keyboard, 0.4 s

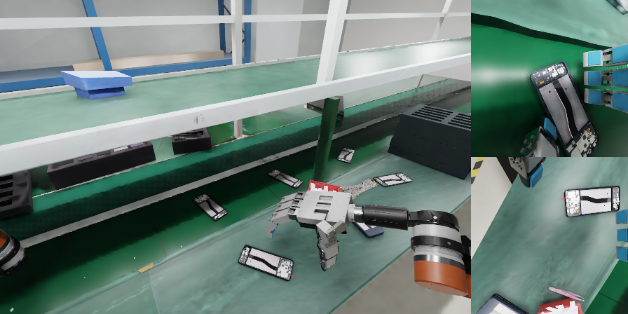R 200 547 398, 25 97 -8, 40 -17 -90, 141, tips -101 -33 150, -162 -198 128, -135 -219 125, -105 -237 123. L -815 648 248, 2 99 -15, -53 -12 -84, 67, tips -101 57 140, -114 139 143, -85 153 141, -56 164 136. Base. Camera 649, -1 52 85, 100 2 0

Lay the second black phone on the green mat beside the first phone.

R> x1 L> f1 z3
